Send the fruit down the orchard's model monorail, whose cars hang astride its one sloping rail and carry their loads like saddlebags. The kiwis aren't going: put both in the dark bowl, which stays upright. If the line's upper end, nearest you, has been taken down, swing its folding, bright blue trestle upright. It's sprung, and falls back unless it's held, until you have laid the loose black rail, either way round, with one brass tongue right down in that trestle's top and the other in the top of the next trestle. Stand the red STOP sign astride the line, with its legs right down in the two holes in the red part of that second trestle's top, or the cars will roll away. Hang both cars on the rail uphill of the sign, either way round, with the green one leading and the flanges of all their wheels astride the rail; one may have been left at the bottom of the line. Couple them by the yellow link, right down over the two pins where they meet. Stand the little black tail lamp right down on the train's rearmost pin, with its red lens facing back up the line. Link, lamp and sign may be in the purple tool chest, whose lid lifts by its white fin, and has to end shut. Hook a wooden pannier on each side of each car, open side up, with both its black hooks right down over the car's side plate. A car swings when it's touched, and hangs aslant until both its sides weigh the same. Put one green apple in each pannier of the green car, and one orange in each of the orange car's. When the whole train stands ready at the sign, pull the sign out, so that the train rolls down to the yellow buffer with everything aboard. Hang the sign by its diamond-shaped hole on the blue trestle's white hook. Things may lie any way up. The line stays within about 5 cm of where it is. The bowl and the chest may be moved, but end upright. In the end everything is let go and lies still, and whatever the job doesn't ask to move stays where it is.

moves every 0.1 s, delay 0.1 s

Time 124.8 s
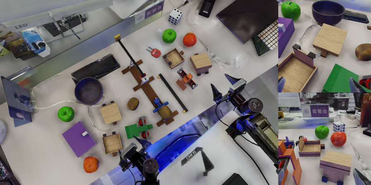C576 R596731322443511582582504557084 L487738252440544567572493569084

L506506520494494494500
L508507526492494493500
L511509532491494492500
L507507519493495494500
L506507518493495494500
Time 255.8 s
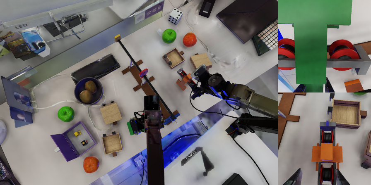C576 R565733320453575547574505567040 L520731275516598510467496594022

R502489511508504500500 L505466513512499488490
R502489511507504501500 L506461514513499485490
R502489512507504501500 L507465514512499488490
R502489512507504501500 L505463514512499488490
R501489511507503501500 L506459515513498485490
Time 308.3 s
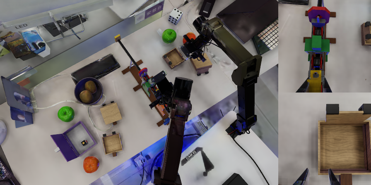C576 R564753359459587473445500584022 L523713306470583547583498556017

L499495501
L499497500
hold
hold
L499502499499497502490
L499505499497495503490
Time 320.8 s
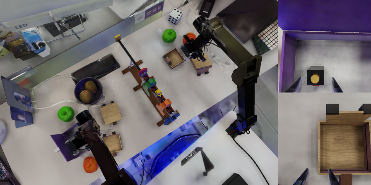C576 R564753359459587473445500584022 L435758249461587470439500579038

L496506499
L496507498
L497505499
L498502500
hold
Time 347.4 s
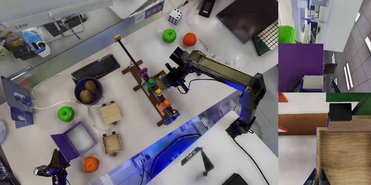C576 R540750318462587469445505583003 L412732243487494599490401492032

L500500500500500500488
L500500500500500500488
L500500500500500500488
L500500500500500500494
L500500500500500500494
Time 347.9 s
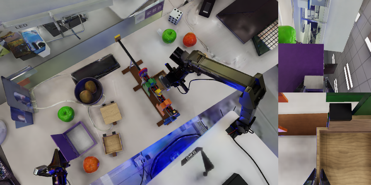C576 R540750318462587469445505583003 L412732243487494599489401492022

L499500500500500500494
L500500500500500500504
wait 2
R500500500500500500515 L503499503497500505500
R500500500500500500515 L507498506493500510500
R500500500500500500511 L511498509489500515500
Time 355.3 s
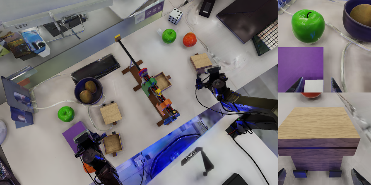C576 R590763341480557579597500525079 L436750262447549569580502560036

R496503513 L515495481499500497500
R498501508 L525491478498503495500
R498499503 L534494481496506494500
R499498501 L527502488496505494500
L530506491495507492500
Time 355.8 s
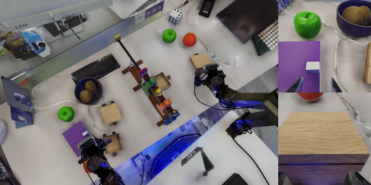C576 R589764345479556580597500525079 L443744255449549571582502557036

L537506491493509491500
L541504492493511491500
R499499501501500500460 L542508492492511491494
R499499501501500500460 L544512491492511491494
R500499501500501500460 L543513490492511491500
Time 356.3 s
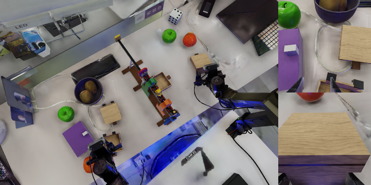C576 R589764345479556580597500525064 L458743253463557573589500545033

R501499501500501500460 L539518490491511493490
R501500501500501500460 L534522490491510495490
R501500500500501500460 L530522491492508496494
L525518492494506496500
L517514493495504497500
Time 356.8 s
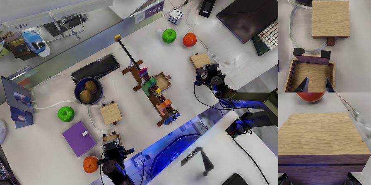C576 R589764345479556580597500525062 L473748250476565572595500531022

L513514493495503497500
L512514493495502497500
L512514493495502497500
L511513493496502498500
L510512493496502498500
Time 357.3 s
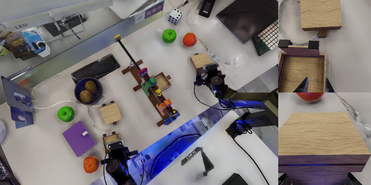C576 R589764345479556580597500525062 L477751249480568571596501526022

L509511494496501498500
L509511495496501498500
L507510495497501498500
L505507495497500498500
L504506496498500498500
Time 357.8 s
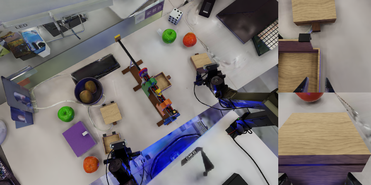C576 R589764345480556580597500524062 L479753248481569570597502524022

L504506496498500497500
L504506496498500497500
L504506496498500497500
L504506496498500497500
L505506496498500497500
L505506496498500497500
L504506496498500497500
L504506496498500497500
L504506496498500497500
L504506496498500497500
L504506496498500497500
L504505497498500497500
L503504497498500498500
L502502498
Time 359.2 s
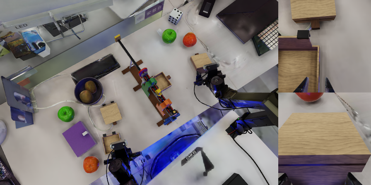C576 R589764345480556580597500524062 L480754247482570569597502523022

L502501499
hold
hold
L499507506
L498512511
L496511512
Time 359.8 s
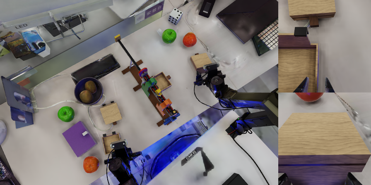C576 R589764345480556580597500524062 L480757248483572568597501523022

L495506512
L495505510
L495504508
L496503508
L497501505
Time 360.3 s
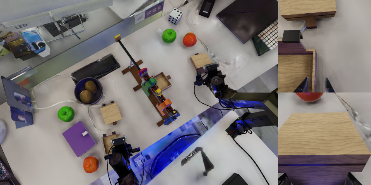C576 R589764345480556580597500524062 L479761252484572568597501522022

L497502505
L497503506
L496504506
L497501504
L498500502
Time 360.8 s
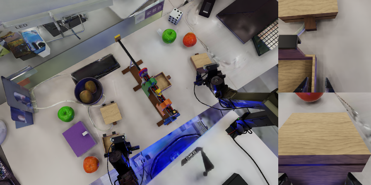C576 R589764345480556580597500524062 L479763254483572568597501522022

L498499502501499500479
L498499501501499500479
L499499501501499500491
hold
hold
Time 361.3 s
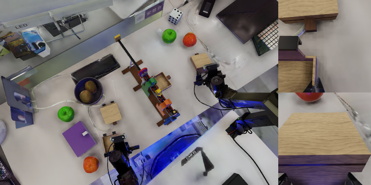C576 R589764345480556580597500524062 L479763255483571568597501523003

hold
hold
hold
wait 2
R500485500 L500486501
R499471499 L501472501499501500498
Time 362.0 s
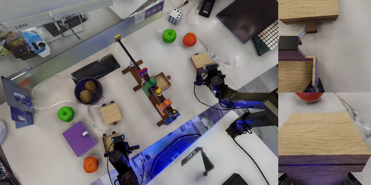C576 R589763345480556580597500524062 L479762255483571569597501523003

R495466492494500502490 L505470509499507500498
R493472484486499503490 L511479514497513499498
R493482483486499503490 L513489512497514499498
R491485479483499504490 L514491515497516499498
R488482476481499505490 L515492519496519500498
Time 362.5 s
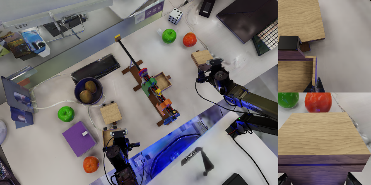C576 R586748342476563574597508524062 L481751260491571569599501511003

R490486482486500504490 L512493514498515500498
R491488481484500504490 L514494514498516500498
R489483477481500505490 L515494518497518499498
R490485483486499505490 L512494514498514499498
R491488481485499505490 L514495513498515499498
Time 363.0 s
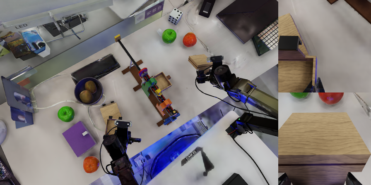C576 R580738334470576558595522521062 L485748269507574567599502487003

R488483477482500506490 L516494517498518500498
R489484483487500505490 L512494513499514500498
R490486481485499505490 L514494513498515499498
R488483477482499505490 L515493517497518499498
R489485482486499505490 L512494512498515499498
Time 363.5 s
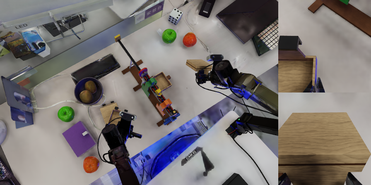C576 R575729327464584541593533514062 L490745277521576562594502467003

R490485480485500505490 L515495511498516498498
R489481477482500505490 L515494514498518498498
R489484482486499505490 L512495511499514499498
R490485480485499505490 L515495509498516498498
R488480476482499505490 L515494513497518498498
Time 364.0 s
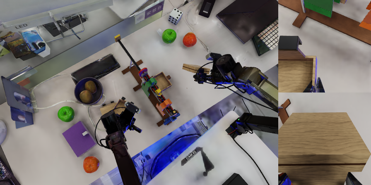C576 R570720320456587523590544506062 L494743284534577554584501446003

R490483481486499505490 L513495509498514498498
R490484479485499505490 L513497507498515498498
R488480477482499506490 L514496510498518498498
R489483481485499505490 L512497507499515498498
R489483479484499505490 L515499505498515498498
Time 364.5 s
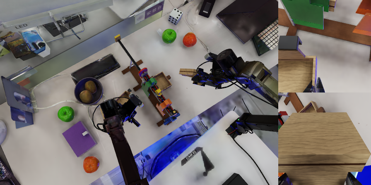C576 R564711312448585505585552495062 L498742291544579542570499429003

R487479476482499506490 L517498510497518498498
R490482480485498505490 L513498506498514497498
R490482479484498505490 L520501503498509496498
R488479477482499505490 L522500507499505497498
R489482480485499505490 L518500507499504497498
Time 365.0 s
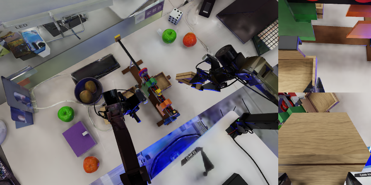C576 R559702305442580487581556484062 L503743296551580532556497417003

R491484481486499505490 L511498502499502497498
R492484483487499505490 L504497498
R491483482487499505490 L502496497
R493486485488499504490 L503496497
R496491489491498502490 L503496497
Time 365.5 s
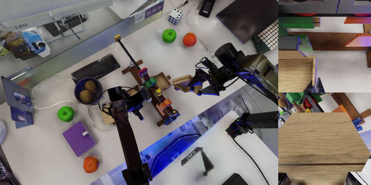C576 R555694299436572474577559474062 L506744298552580530554497416003

R496492490493498502490 L503496497
R496493490493499502490 L503496497
R496492490493499503490 L503496498
R496491491493499503490 L503496498
R495491491494498503490 L502497499
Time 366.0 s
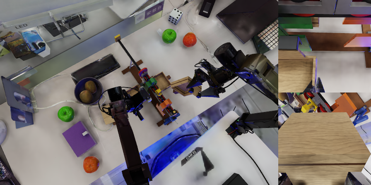C576 R553692296435569469576558469062 L507744297553580530553496416003

R495491491493498503490 L501498499
R497493492494498502490 L501498499
R498495493495498502490 L502498499
R499497494497498501490 L502498499
R500498495497499501490 L502498499
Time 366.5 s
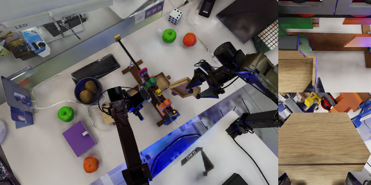C576 R552689295433566466574558467062 L506744297553579530554496416003

R500498496497499501490 L502498499
R500498496498499501490 L502498499
R500498496498498502490 L501498499
R500498496498498502490 L501498499
R499497496498498502490 L501498499
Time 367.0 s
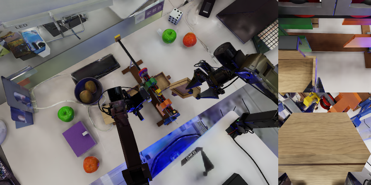C576 R552690295433566466575557466062 L507744297553579530553496416003

R499496496498498502490 L501498500
R499496496498498502490 L501498500
R499497496 L501498499
R499497496
R499497497
R500497497 L501498500
R500497496 L501498500
R499498495498498501490
R499498495
R500498497
R500498497
R500498496
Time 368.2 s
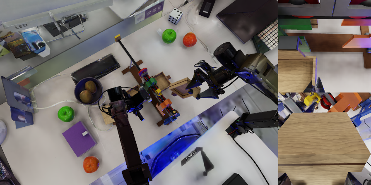C576 R552689295433566465574558467062 L507743297554579530553495416003

R500498496
R500498497
R500498497
R500498497
R500499496
R500499496 L501500501
R500499497 L502501502
R500498497 L504502503
R500498497 L506503504
R500498496 L506503505
R500499496 L506503505
R500499497 L505504505
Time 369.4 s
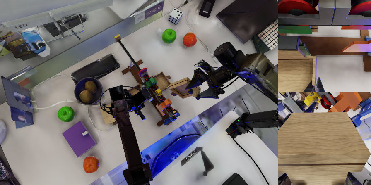C576 R552689295433566465574558467062 L509743298554579530553495416003

R500499497 L504505504
R500498496 L501507503
R500498496 L499510502
R500499497 L499510501
R500498497 L499511500
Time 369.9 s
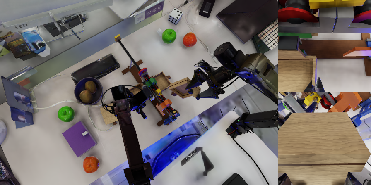C576 R552689295433566465574558467062 L510744299554578530553496416003

R500498497 L499512500
R500499496 L499510500
R500499496 L499509500
R500499497 L498511500
R500498497 L499510500
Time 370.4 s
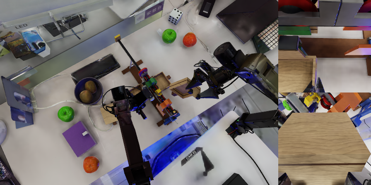C576 R552689295433566465574558467062 L510746299554578530554495416003

R500498497 L499507500
R500498496 L499505500
R500498496 L499505500
R500498497 L500505500
R500498497 L500505500
R500498496 L500505500
R500499496 L499504500
R500499497 L499504500
R500498497 L499504500
R500498497 L500504500
R500499496 L500504500
R500499496 L500504500
R500499497 L499504500
R500498497 L499504500
R500498496 L499504500
R500498496 L499504500
R500498497 L499504500
R500498497 L500503500
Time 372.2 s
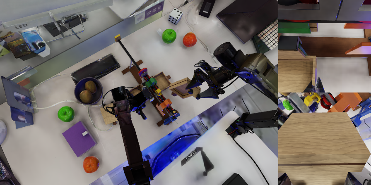C576 R552689295433566465574558467062 L510748299554578530554495416003

R500498497 L500502500
R500498496
R500498496 L499502500
R500498497 L499502500
R500498497 L499502500
R500498496
R500499496
R500499497
R500499497
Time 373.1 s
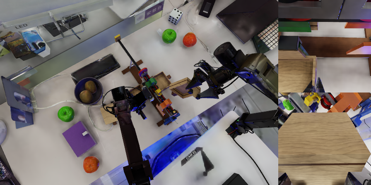C576 R552689295433566465574558467062 L510748299554578530554495416003

R500498496
R500498496
R488495487492499503490 L499501499500499501515
R477491478487499506490 L499501499500499501515
R480491482489498506490 L500499500500500501511
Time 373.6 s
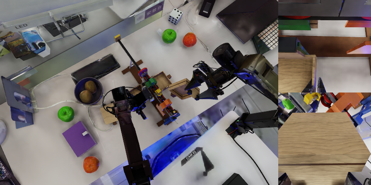C576 R549689293433564463574557464062 L510749299553579530554495416010

R479490482488499506490 L501494502
R474490478486499506490 L501494502
R471488474484498507490 L501496501
R470488475483499508490 L495488497
R469490474482499508490 L489479493
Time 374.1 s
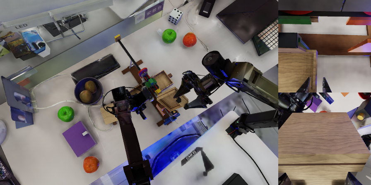C576 R538686284428551453569556454062 L509749299552580529554495416016

R475490478485499507490 L489478493
R481490483487498507490 L488471492504498498500
R485495485488498506490 L487464490507497498500
R489497487490498505490 L490465492508497497500
R495494491494498504490 L489465492509496496500
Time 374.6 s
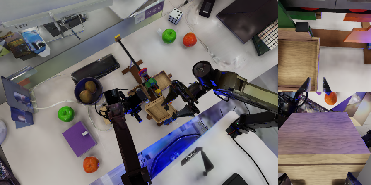C576 R527687276424535445565550442062 L502739295551579534557498418016

R499492495497498503490 L490464491510495495500
R501494496499497502490 L488458492512494495500
R502496496499497502490 L492467496510495497500
R502496496499497502490 L492470495509495496500
R502497496499497502490 L490466493510494496500
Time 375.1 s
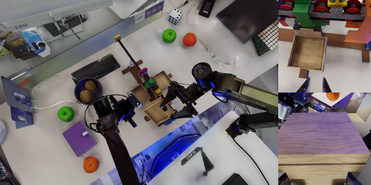C576 R526686276423532444563549440062 L496726291550573547565505424016

R502496496499497502490 L487458492513493495500
R502496496499497502490 L491466495511496497500
R502496496 L493468495510496496500
R502496497 L491466492511495496500
R502496497 L488457491513494496500
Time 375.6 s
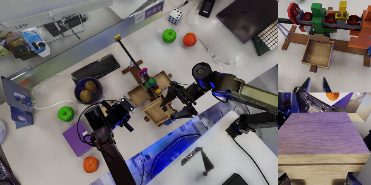C576 R526686275423531444564549441062 L490714287547564561572512432016

R502497497 L492466494511496497500
R502497497 L496468493511497496500
R502497497 L496464491513496496500
R502496497 L494456489516496497500
R502496496 L503455489519499498500
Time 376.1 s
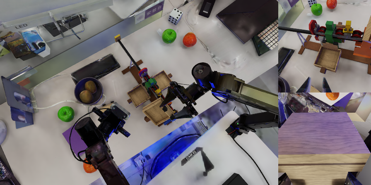C576 R526686275424531444564549441062 L485700283542552574579519442016

R501497497 L512457487521502498500
R501497498 L512468492517503499500
R501497499 L521478494516506501505
R501498498 L532488493516509502505
R501497498 L529487495514509502500
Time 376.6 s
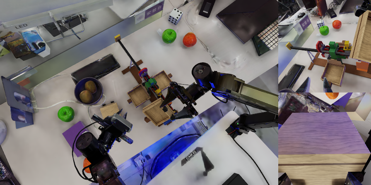C576 R526685275424531443564549441062 L490689278543533584579531447019

R501497498 L527487496513510503500
R501498498 L526493496511509503500
R501498498 L527495496510509503500
R501497498 L523492496510508503500
R501497498 L515492497507505502500
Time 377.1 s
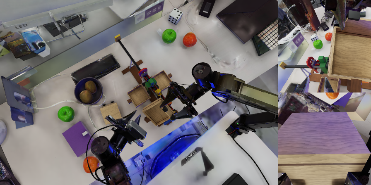C576 R526685275424531443564549441062 L502688277553522582571542443020

R501497498 L512493497506505501500
R501497498 L512494497506505501500
R501498498 L513495497506505501500
R501498499 L512494497506504501500
R501498499 L511494497505504501500
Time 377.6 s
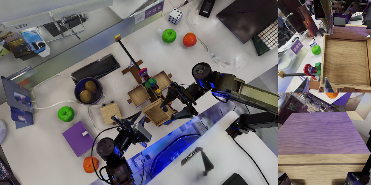C576 R526685275424530443564549441062 L506688276556518581567547442020

L511494497505504501500
L511494497505504501500
L508494497504503501500
L505493498503502501500
L503494498503502501500
